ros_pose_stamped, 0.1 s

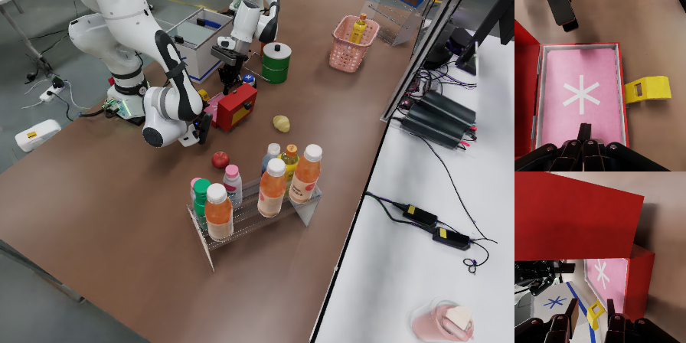R 300 -452 86, -13 90 -41, -9 -42 -90, 33. L 308 -303 78, -9 -42 -90, -98 21 0, 1. Camera 867 -1152 877, -24 54 -81, 88 47 5
right_pose: {position: {x: 0.3001, y: -0.4521, z: 0.0863}, orientation: {x: -0.839, y: 0.001, z: 0.078, w: 0.539}}
right_gripper: {position: 0.0334}
left_pose: {position: {x: 0.3078, y: -0.3026, z: 0.0785}, orientation: {x: 0.614, y: -0.757, z: 0.139, w: 0.174}}
left_gripper: {position: 0.0005}

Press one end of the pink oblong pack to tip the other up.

right_pose: {position: {x: 0.2995, y: -0.4513, z: 0.0859}, orientation: {x: -0.838, y: 0.003, z: 0.077, w: 0.540}}
right_gripper: {position: 0.0336}
left_pose: {position: {x: 0.3077, y: -0.3026, z: 0.0785}, orientation: {x: 0.614, y: -0.758, z: 0.139, w: 0.173}}
left_gripper: {position: 0.0001}
